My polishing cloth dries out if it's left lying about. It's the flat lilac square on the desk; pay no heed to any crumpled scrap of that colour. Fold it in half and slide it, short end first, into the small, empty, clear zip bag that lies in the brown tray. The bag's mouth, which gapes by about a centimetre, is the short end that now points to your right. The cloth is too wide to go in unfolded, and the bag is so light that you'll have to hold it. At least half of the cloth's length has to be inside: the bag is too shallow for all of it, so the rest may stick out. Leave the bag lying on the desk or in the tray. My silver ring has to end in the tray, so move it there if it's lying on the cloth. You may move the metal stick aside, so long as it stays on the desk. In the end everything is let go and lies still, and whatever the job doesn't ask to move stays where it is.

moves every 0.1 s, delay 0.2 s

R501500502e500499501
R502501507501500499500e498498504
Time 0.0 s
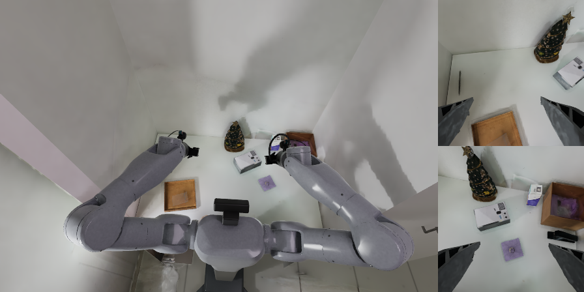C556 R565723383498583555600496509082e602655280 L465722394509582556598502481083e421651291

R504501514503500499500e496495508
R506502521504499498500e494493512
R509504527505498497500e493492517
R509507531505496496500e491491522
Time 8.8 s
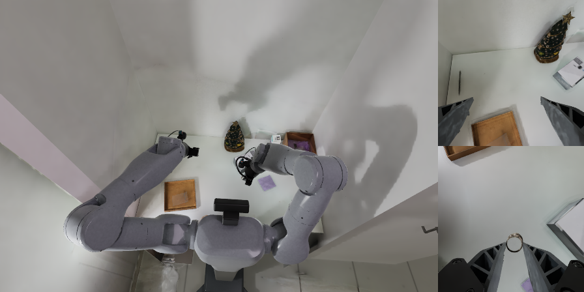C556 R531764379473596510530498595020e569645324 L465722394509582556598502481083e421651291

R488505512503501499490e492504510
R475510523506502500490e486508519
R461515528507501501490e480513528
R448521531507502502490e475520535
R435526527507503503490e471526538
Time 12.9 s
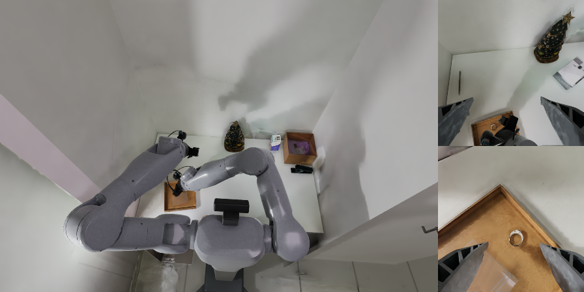C556 R449790379462589525556500583068e538687359 L465722394509582556598502481083e421651291

R545465502500486498500e551472496
R546465502500486499500e553475493
R546465501500486499500
R547466501500485498500
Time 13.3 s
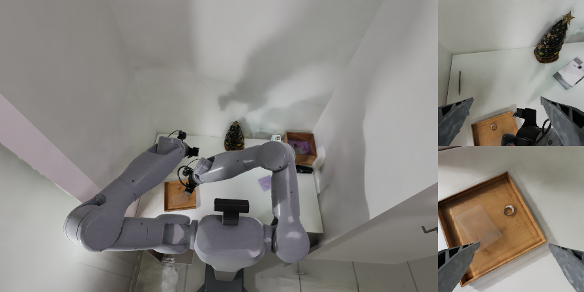C556 R464777377461590516534499594082e554676357 L465722394509582556598502481083e421651291

R547466502500486499500
R547466502501487499500
R547467501501486498500
R546467500500486498500
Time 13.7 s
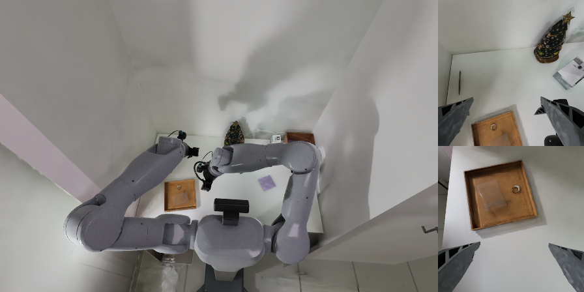C556 R483765375460592506511499599082e573668350 L465722394509582556598502481083e421651291

R542469501500486499500
R538471501501486499500
R531477501501486499500
R524481502501486499500
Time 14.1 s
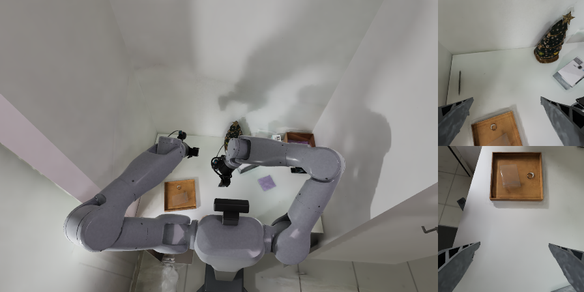C556 R501753373463593496487500599082e585663340 L465722394509582556598502481083e421651291

R513489502500492499500
R504495503
hold
hold
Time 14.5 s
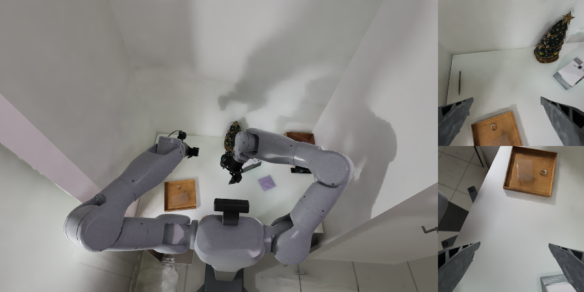C556 R509747373466594490472500596082e589661336 L465722394509582556598502481083e421651291

hold
R502502503e501500500
R506509510501500501500e500502502
R514519519e499503504
R523530526500500501500e498505507
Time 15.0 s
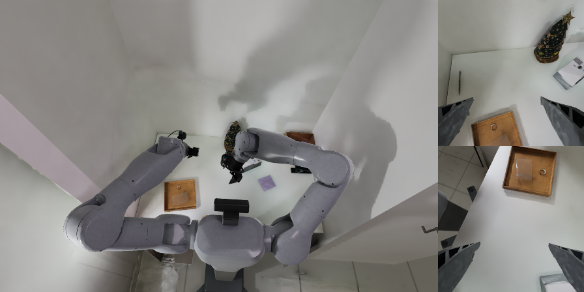C556 R509748374466593491472499596082e589661336 L465722394509582556598502481083e421651291

R532538529501500501500e497507509
R541544530e497508510
R550546527500500500500e497509510
R558547522500499499500e496509511
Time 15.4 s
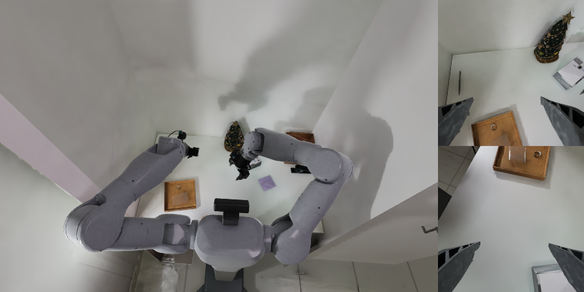C556 R520760384464593492471496596082e589663339 L465722394509582556598502481083e421651291

R563545515500498498500e496509510
R565540509500497497500e496509510
R564534502499497497500e497509509
R559527497498498497500e497508508
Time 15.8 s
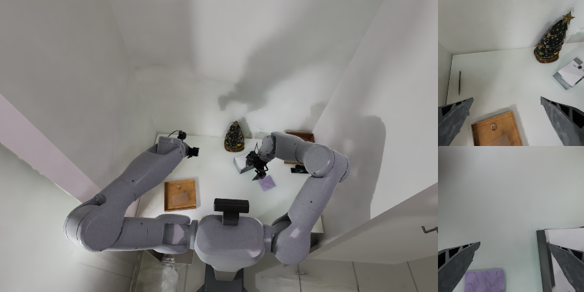C556 R543777391464593492467496594082e588666343 L465722394509582556598502481083e421651291

R551521494498498497500e497507507
R538514494498498498500e498505505
R523508496e499504503
R509504499e499502502
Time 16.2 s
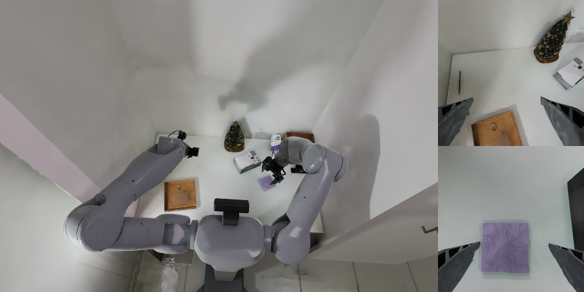C556 R565787389467594488463499593082e587669345 L465722394509582556598502481083e421651291

R502501500
hold
hold
hold
